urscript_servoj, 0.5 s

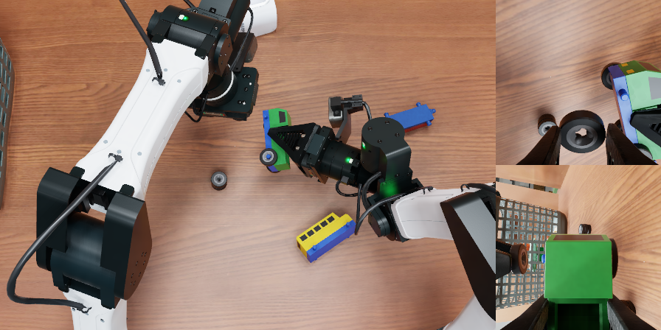R joints 19 106 31 52 -39 67, 350 -14 108, 48 84 -26, 1 -31 -95, 31. L joints -21 116 104 -69 12 -12, 379 51 159, 6 -27 -96, -24 -94 24, 27. Camera 24 60 916, 33 -3 -94, -4 -100 2
servoj([0.3264, 1.8498, 0.5452, 0.9093, -0.6823, 1.1617]) # right
rq_move(173) # right
servoj([-0.3686, 2.0263, 1.8155, -1.2007, 0.2164, -0.2053]) # left
rq_move(184) # left

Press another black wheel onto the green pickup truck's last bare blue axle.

rq_move(255) # right
servoj([-0.4200, 2.0645, 1.8694, -1.1733, 0.2648, -0.3001]) # left
rq_move(193) # left
